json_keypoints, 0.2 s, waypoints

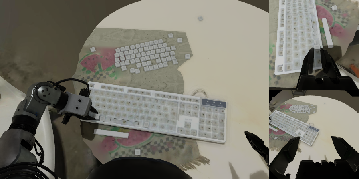R 240 -264 190, 71 36 -61, 43 -90 -4, 82. L 275 161 31, -8 -68 -73, -97 21 -9, 15. Camera 96 17 699, 38 4 -92, 10 -100 0
{"right": {"points": [154.8, -307.1, 263.1, 218.1, -218.0, 192.0, 261.4, -310.0, 188.2]}, "left": {"points": [284.3, 242.1, 119.4, 257.4, 164.8, 29.9, 291.8, 157.3, 33.0]}}

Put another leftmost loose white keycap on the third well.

{"right": {"points": [154.8, -307.1, 263.2, 218.1, -218.0, 192.1, 261.4, -310.1, 188.3]}, "left": {"points": [282.8, 249.9, 112.3, 263.7, 171.2, 23.2, 283.2, 167.0, 25.0]}}
